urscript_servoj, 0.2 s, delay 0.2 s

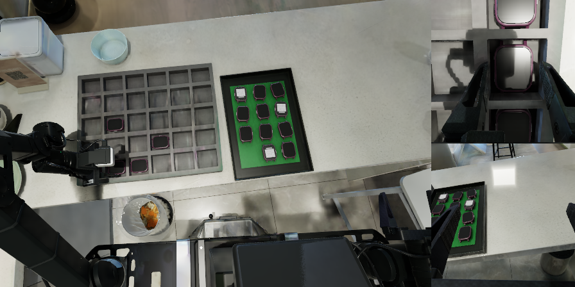R joints 1 2 -1 -1 -3 5, 138 -342 256, 99 -2 -12, -3 -99 -10, 101. L joints 20 121 -50 22 -32 110, 274 346 49, 4 -50 -86, -100 -6 -1, 47. Camera 134 56 799, 25 -1 -97, -6 -100 0
servoj([0.0244, 0.0375, -0.0224, -0.0158, -0.0498, 0.0920]) # right
rq_move(0) # right
servoj([0.3489, 2.1205, -0.8732, 0.3785, -0.5547, 1.9127]) # left
rq_move(136) # left

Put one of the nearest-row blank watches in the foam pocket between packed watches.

servoj([0.0507, 0.1489, -0.0503, 0.0034, -0.0633, 0.1041]) # right
servoj([0.3594, 2.0881, -0.9039, 0.4611, -0.5553, 1.9208]) # left
rq_move(138) # left
